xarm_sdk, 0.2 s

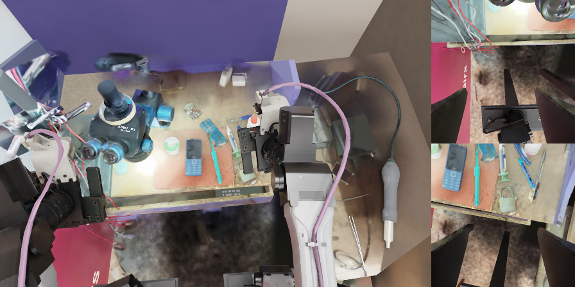R 295 -167 239, 66 17 -74, 18 -98 -7, 79. L 199 215 295, 61 -1 -79, -2 -100 0, 79. Camera 39 -48 884, 41 -2 -91, -8 -100 -1
right.set_servo_cartesian([295.5, -166.5, 238.8, -174.9, -42.4, 6.8])
right.set_gripper_position(776)
left.set_servo_cartesian([198.6, 214.7, 295.3, 179.8, -37.5, -0.9])
left.set_gripper_position(776)

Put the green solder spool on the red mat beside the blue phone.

right.set_servo_cartesian([283.7, -205.6, 281.0, -178.3, -38.2, -0.3])
right.set_gripper_position(778)
left.set_servo_cartesian([198.7, 214.8, 295.3, 179.8, -37.6, -0.9])
left.set_gripper_position(784)
